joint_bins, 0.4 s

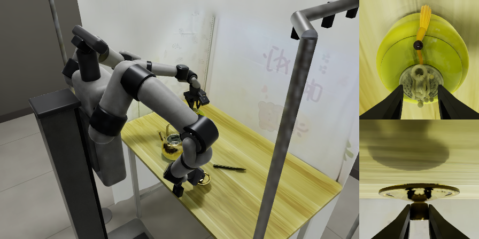R joints -55 57 -121 -108 -107 36 -44, 309 -184 60, 74 5 -67, -6 100 0, 18. L joints -48 27 -48 -70 -30 19 -77, 558 178 117, 1 0 -100, -99 13 -1, 36. Camera -281 -845 945, 48 67 -56, 81 -59 0

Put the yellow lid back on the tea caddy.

128 128 128 128 128 128 128 0 114 145 123 101 142 140 115 108
